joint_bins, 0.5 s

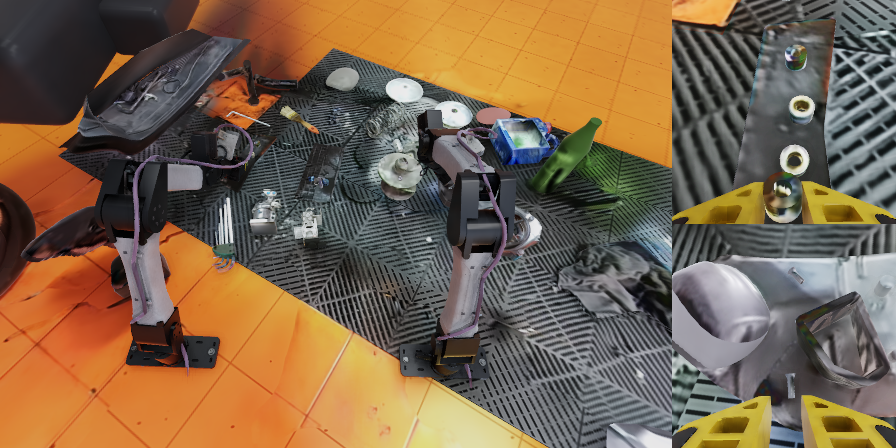R joints 4 121 97 -45 39 63, 487 -376 107, 34 -60 -72, -90 -43 -6, 14. L joints -3 121 72 12 9 8, 547 257 44, 77 -20 -61, -26 -97 -1, 17. Camera -173 -49 848, 54 0 -84, 3 -100 2

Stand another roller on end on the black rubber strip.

128 128 128 128 128 128 38 127 128 127 129 126 127 30
